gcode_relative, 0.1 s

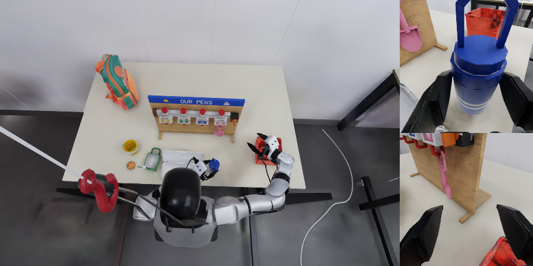R 339 -286 160, 68 70 -21, 72 -69 2, 62. L 224 -102 88, 53 -81 -26, -84 -55 0, 50. Camera -107 -45 1069, 46 1 -89, 4 -100 1

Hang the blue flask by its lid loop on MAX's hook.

T1 G91 G1 X0.0 Y0.0 Z0.0 A0.0 B0.0 C0.0 S63.2
T2 G91 G1 X0.5 Y-0.3 Z-0.6 A0.0 B0.0 C0.0 S7.6
